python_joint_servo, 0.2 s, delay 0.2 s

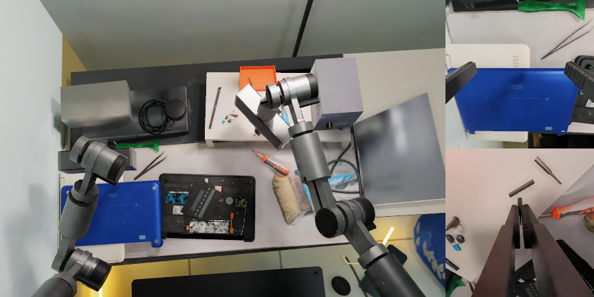R joints 161 -114 -64 -25 -31 91 63, 527 -109 83, 6 2 -100, -78 -62 -6, 3. L joints -118 -100 119 -102 0 127 -30, 444 280 127, 11 5 -99, 0 -100 -5, 92. Camera 159 8 1310, 26 -1 -97, -7 -100 0
right.servo_j([2.816, -1.987, -1.123, -0.443, -0.542, 1.589, 1.103])
right.gripper.move(0.003)
left.servo_j([-2.066, -1.744, 2.078, -1.779, -0.001, 2.219, -0.524])
left.gripper.move(0.092)

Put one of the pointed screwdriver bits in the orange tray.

right.servo_j([2.833, -1.990, -1.121, -0.445, -0.542, 1.615, 1.102])
right.gripper.move(0.000)
left.servo_j([-2.051, -1.741, 2.081, -1.797, 0.007, 2.211, -0.529])
